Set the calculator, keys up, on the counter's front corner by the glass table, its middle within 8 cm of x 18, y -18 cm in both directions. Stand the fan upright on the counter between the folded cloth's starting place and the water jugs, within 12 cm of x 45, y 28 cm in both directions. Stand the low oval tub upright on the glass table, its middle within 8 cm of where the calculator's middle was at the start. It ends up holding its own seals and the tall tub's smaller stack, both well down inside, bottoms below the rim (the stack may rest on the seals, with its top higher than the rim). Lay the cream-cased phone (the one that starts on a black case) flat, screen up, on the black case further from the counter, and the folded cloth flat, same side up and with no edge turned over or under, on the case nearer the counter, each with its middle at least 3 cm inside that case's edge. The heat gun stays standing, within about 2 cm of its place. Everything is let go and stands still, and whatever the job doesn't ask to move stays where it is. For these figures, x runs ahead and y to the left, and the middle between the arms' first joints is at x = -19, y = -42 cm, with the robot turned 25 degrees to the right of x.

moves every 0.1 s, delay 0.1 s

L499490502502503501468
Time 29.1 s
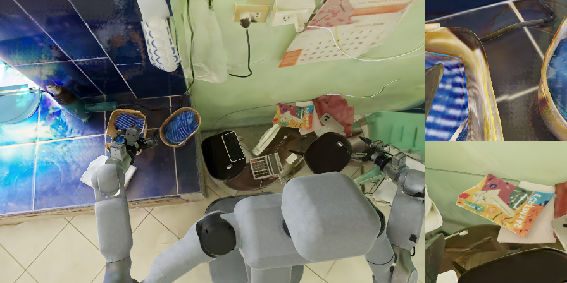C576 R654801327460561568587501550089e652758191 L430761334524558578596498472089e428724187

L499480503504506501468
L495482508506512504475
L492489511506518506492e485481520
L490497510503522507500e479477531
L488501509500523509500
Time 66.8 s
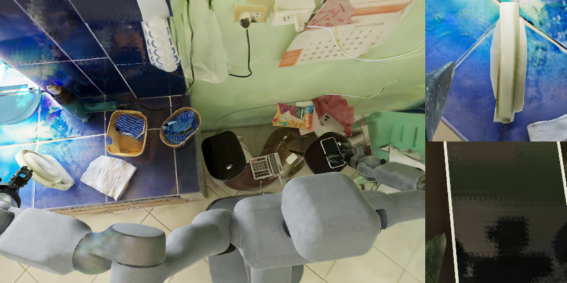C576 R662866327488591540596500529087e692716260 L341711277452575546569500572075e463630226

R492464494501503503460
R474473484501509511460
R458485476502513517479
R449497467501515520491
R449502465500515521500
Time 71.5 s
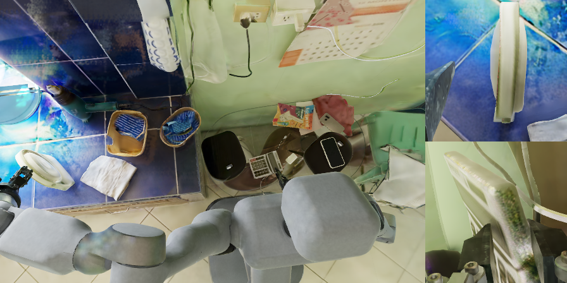C576 R586885307465545582518589459026e660775231 L341711277452575546569500572075e463630226

R500501499500500500475e499500496
R500494499501500500490e500498493
R501488498502500501490
R501476499505500502490
R501468500507500503477
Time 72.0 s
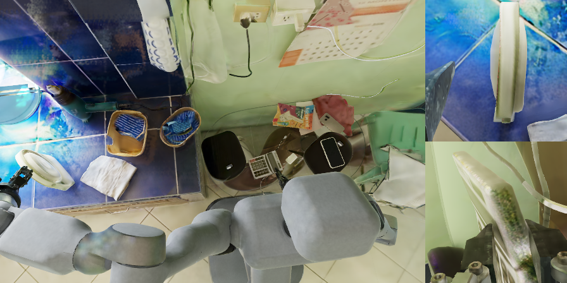C576 R585882307464543583517590460022e661774229 L341711277452575546569500572075e463630226

R500464500508500503480
R500463500508500503484
R499467501507499503485
R499472501505499503485e505491487
R500484502503500502485e501495488
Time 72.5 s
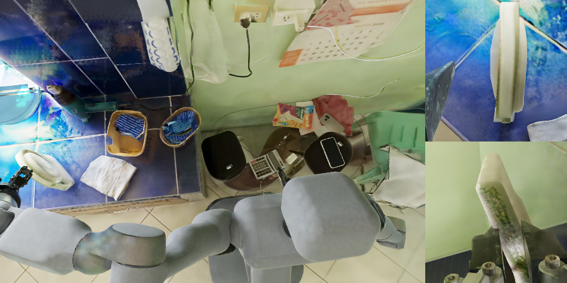C576 R585867307462532587513595471016e665770226 L341711277452575546569500572075e463630226

R501493501
R499496501
R499496502
R499496502
R499497502
hold
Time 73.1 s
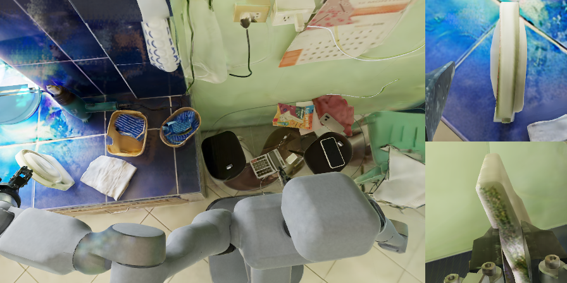C576 R586864307462530588512595472016e666768224 L341711277452575546569500572075e463630226

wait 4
R499489500
R499477500
R497460500500498500490
R495449499500496501490
R489438500501494502490e527463497
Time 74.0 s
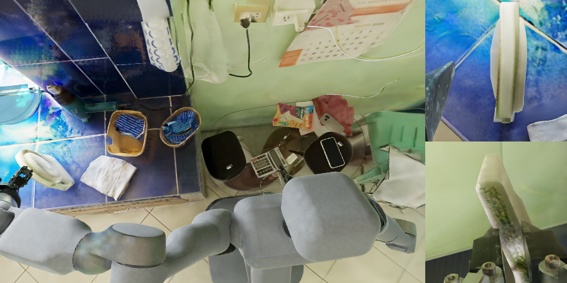C576 R585853307461530587512596473016e671762225 L341711277452575546569500572075e463630226

R485434499501492502490e525461497
R480433499500490503490
R476435499501487504490
R468437498501483504490
R465440497501482504490e518465524
